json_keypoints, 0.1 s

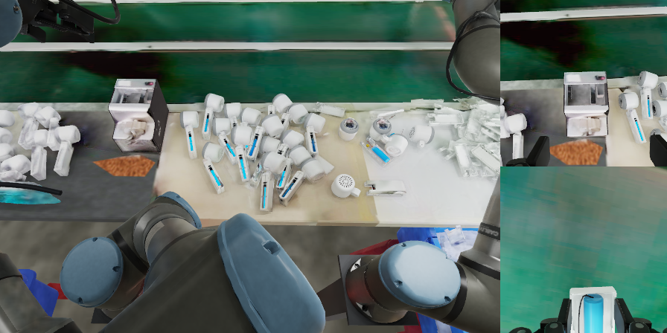R 751 -747 83, 2 -9 -100, 23 -97 9, 41. L 376 350 428, 49 -1 -87, -2 -100 0, 88. Camera -99 7 764, 51 1 -86, 1 -100 0
{"right": {"points": [748.7, -736.6, 202.8, 744.3, -717.3, 80.6, 758.1, -776.2, 85.9]}, "left": {"points": [316.8, 351.3, 532.4, 375.1, 296.2, 428.1, 377.0, 403.7, 427.9]}}

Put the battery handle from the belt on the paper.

{"right": {"points": [739.0, -730.4, 208.4, 739.1, -730.5, 87.9, 742.7, -751.0, 89.8]}}
